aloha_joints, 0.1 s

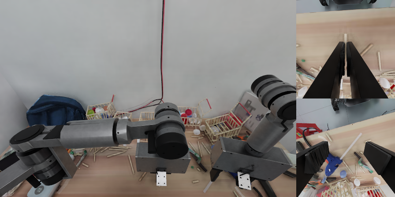R joints 71 46 -22 -105 104 83 -85, 568 -254 83, -1 1 -100, 24 97 0, 72. L joints -44 96 -8 -60 -81 97 91, 589 -44 45, 0 -1 -100, 4 100 -1, 3. Base. Camera 397 1 524, 80 -1 -60, 0 -100 1
[-0.766, 1.684, -0.134, -1.052, -1.418, 1.695, 1.585, 0.05, 1.248, 0.798, -0.393, -1.827, 1.806, 1.444, -1.479, 1.00, 0.000, 0.000, 0.000]

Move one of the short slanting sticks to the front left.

[-0.782, 1.596, -0.096, -1.172, -1.440, 1.670, 1.487, 0.00, 1.248, 0.798, -0.393, -1.827, 1.806, 1.444, -1.479, 1.00, 0.000, 0.000, 0.000]
